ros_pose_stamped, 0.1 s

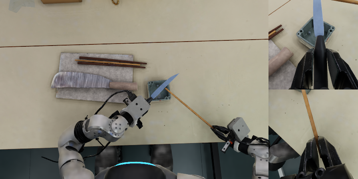R 149 -276 64, 46 60 -66, 79 -61 0, 6. L 236 -37 90, 52 -60 -61, -76 -65 -2, 20. Camera 148 4 850, 18 0 -98, -1 -100 0
right_pose: {position: {x: 0.1487, y: -0.2762, z: 0.0643}, orientation: {x: -0.818, y: -0.401, z: -0.369, w: 0.184}}
right_gripper: {position: 0.0057}
left_pose: {position: {x: 0.2361, y: -0.0375, z: 0.0900}, orientation: {x: 0.813, y: -0.380, z: 0.402, w: 0.179}}
left_gripper: {position: 0.0196}

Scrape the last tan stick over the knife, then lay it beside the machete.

right_pose: {position: {x: 0.1584, y: -0.2690, z: 0.0792}, orientation: {x: -0.815, y: -0.403, z: -0.373, w: 0.185}}
right_gripper: {position: 0.0027}
left_pose: {position: {x: 0.2352, y: -0.0234, z: 0.0905}, orientation: {x: 0.808, y: -0.391, z: 0.401, w: 0.185}}
left_gripper: {position: 0.0000}
